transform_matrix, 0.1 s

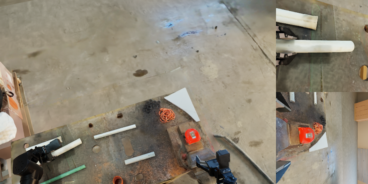R 355 -338 245, 79 19 -58, 24 -97 0, 107. L 385 487 25, 25 -16 -96, -85 -51 -14, 33. Camera 80 -5 1337, 49 1 -87, 2 -100 0
right matrix: 0.562 0.236 0.793 0.355 0.138 -0.972 0.192 -0.338 0.816 0.002 -0.579 0.245; gripper: 0.107
left matrix: 0.462 -0.852 0.248 0.385 -0.848 -0.506 -0.158 0.487 0.260 -0.138 -0.956 0.025; gripper: 0.033

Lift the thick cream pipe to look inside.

left matrix: 0.460 -0.852 0.250 0.385 -0.850 -0.504 -0.155 0.487 0.258 -0.141 -0.956 0.027; gripper: 0.022
